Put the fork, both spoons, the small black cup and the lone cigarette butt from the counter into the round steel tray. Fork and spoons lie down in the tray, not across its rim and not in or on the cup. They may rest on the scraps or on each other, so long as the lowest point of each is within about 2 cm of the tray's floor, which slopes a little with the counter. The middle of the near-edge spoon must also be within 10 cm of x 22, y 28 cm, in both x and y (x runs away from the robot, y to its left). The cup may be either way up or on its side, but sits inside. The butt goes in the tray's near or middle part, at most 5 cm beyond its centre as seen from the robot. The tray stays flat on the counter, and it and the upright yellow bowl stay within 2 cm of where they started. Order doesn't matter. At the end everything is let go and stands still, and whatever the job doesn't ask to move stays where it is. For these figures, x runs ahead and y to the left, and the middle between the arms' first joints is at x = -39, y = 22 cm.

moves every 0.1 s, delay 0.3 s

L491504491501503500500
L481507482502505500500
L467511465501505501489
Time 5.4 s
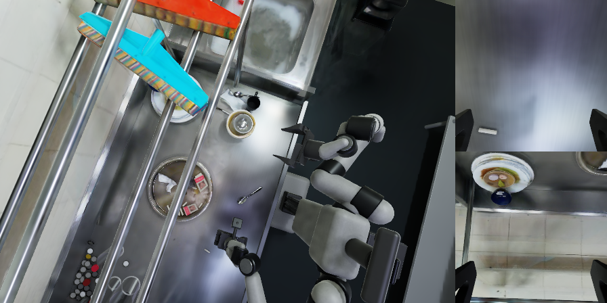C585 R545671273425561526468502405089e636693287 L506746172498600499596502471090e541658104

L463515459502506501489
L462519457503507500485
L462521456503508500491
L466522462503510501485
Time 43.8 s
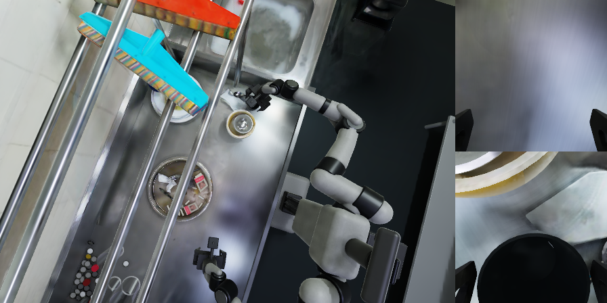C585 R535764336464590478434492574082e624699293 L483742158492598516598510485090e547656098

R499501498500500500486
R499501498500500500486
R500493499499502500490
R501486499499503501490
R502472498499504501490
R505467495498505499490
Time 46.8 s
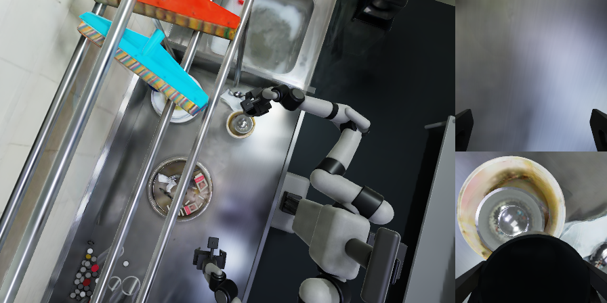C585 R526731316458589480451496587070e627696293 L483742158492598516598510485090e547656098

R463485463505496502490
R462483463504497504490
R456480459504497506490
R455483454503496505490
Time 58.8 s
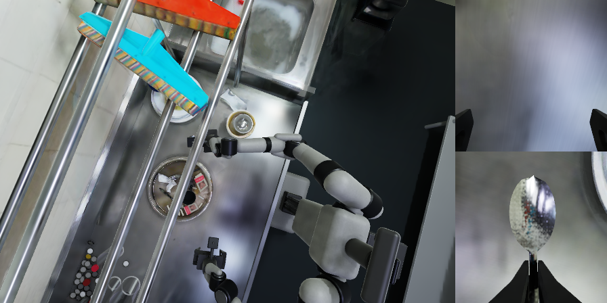C585 R469746284448583519498477597007e571711272 L483742158492598516598510485090e547656098

R455508448501494504494
R458511452502494504494
R470515468501495503494
R481517479501497502494
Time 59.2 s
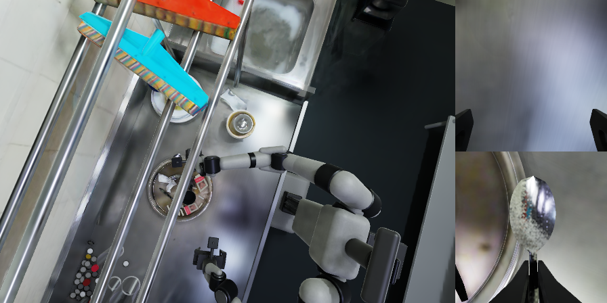C585 R451751263445582515492478597007e557707258 L483742158492598516598510485090e547656098

R489515491e492497484
R495514497
R496509496
R498508494
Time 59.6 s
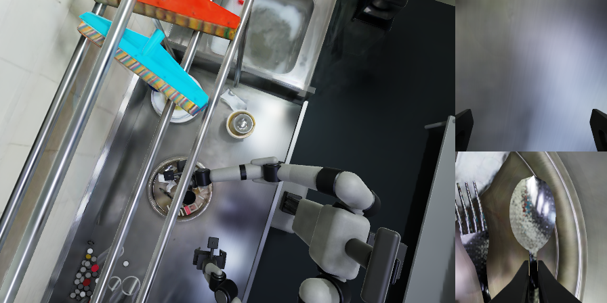C585 R441759252442580514488475596007e549701248 L483742158492598516598510485090e547656098

R498503497499499501518
R498501497499499501518
R498501498500500501514
R499500498
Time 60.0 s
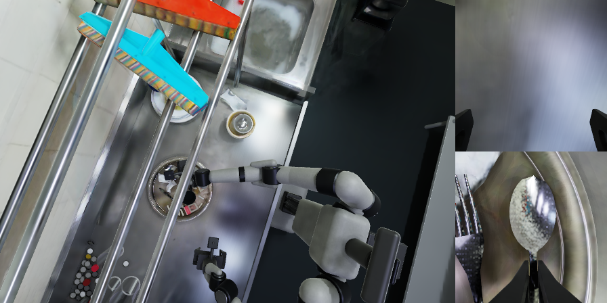C585 R440762252442580514488474596007e548701246 L483742158492598516598510485090e547656098

hold
hold
hold
hold
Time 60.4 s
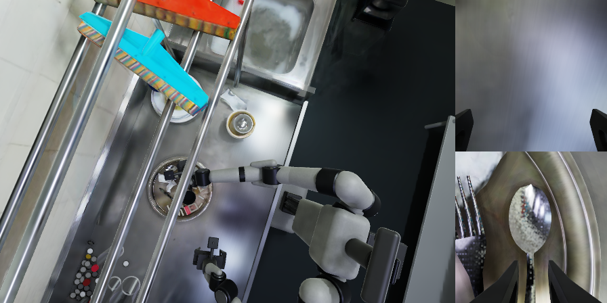C585 R440763252441580513488475596023e548701246 L483742158492598516598510485090e547656098

hold
R501494498
R502489499
R504481500
R509480505
R515475506
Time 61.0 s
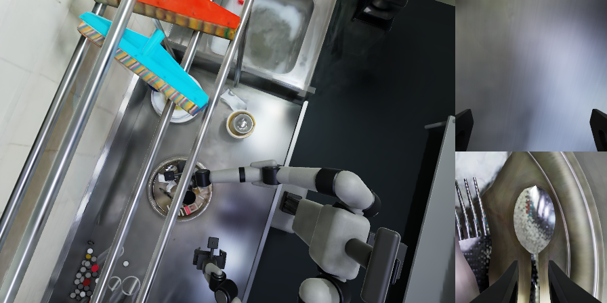C585 R440761250441580512487476596023e549702246 L483742158492598516598510485090e547656098

R520470506
R525471509498493496528
R529475511494485494528
R530479518494484493538
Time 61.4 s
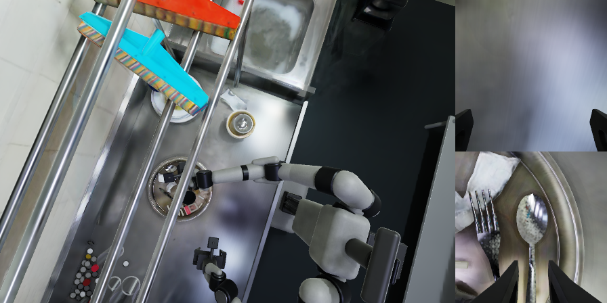C585 R443750249440579511487477596023e552704251 L483742158492598516598510485090e547656098

R528479520495486494525
R525484514496487495529
R523488512496489496518
R513493509498494497509
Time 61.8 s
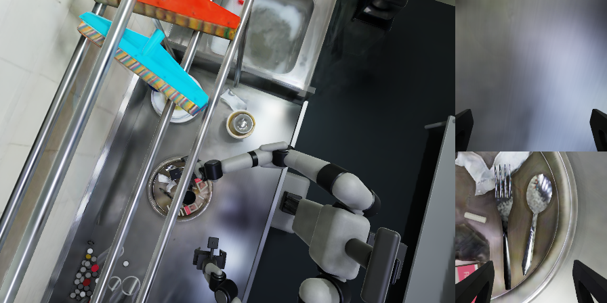C585 R454741252446584493468487594066e559702266 L483742158492598516598510485090e547656098

R504496506
R500498500
hold
hold
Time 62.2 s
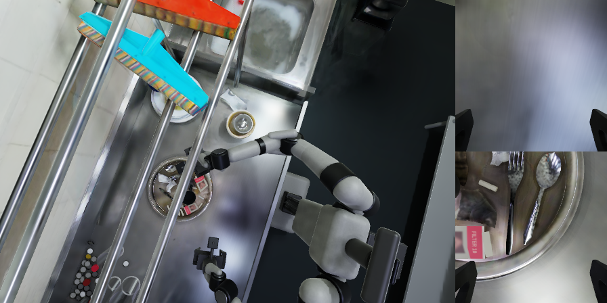C585 R462737256452586484457493590088e565695276 L483742158492598516598510485090e547656098

hold
hold
hold
hold
hold
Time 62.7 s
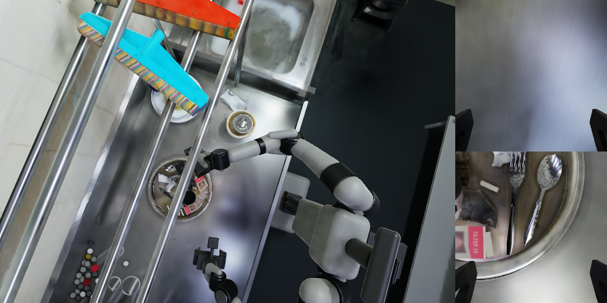C585 R462737256452586484456493590088e564695276 L483742158492598516598510485090e547656098

hold
hold
hold
hold
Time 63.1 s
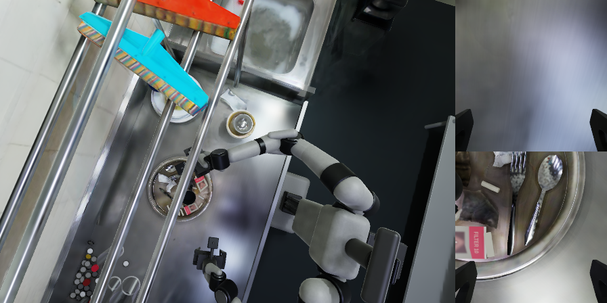C585 R462737256452586483456493589088e564694276 L483742158492598516598510485090e547656098

hold
hold
hold
hold
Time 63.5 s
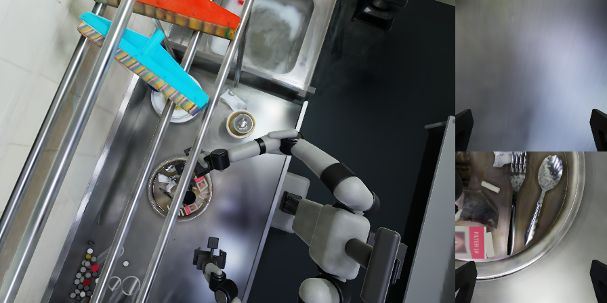C585 R462737256452586483456493589088e564694276 L483742158492598516598510485090e547656098

hold
hold
hold
hold
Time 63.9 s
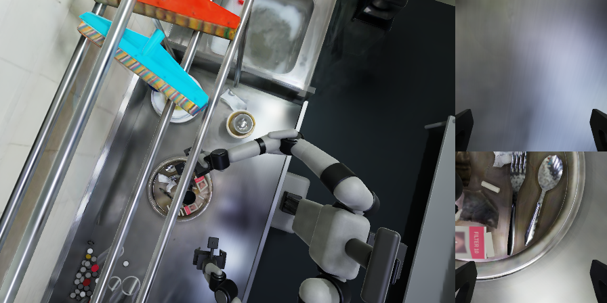C585 R462737256452586483456493589088e564694276 L483742158492598516598510485090e547656098

done
